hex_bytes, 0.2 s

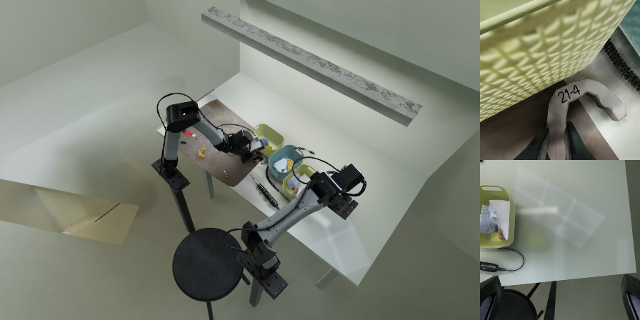R 318 891 453, 36 87 34, 70 -1 -71, 98. L 77 1193 842, 64 74 21, 31 1 -95, 13. Camera 1207, 0 82 57, 100 0 0

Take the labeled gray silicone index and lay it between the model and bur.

7E870283E91E84892216B8BE8107118047FC7DAE7F
